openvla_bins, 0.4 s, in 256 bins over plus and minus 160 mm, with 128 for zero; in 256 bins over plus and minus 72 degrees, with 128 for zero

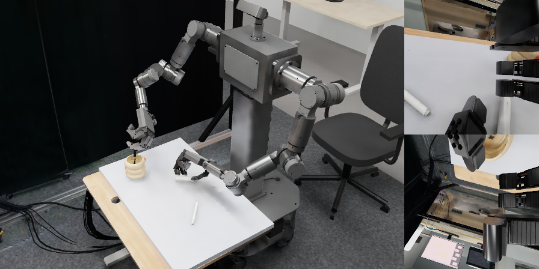R -331 27 1978, -76 57 32, -7 -57 82, 35, tips -60 -69 135, -67 -111 133, -43 -128 132, -5 -90 64. L -72 197 1964, -32 91 28, -85 -41 34, 29, tips -58 89 122, -59 122 118, -37 148 126, -11 105 33. Camera 1367, 0 -83 -56

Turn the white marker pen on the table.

128 128 128 128 128 128 76 128 128 128 128 128 128 128 128 128 128 128 128 154 214 71 149 100 97 60 128 128 128 128 128 128 128 128 128 128 128 128
